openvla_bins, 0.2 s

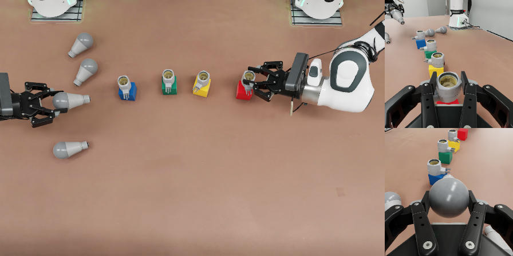R -397 -80 962, 86 -13 49, 31 91 -29, 58. L 182 -169 1015, -89 -27 37, 39 -88 29, 46. Camera 1042, 1 -31 -95

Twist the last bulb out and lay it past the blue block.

117 136 153 129 135 122 52 128 131 138 127 128 128 19
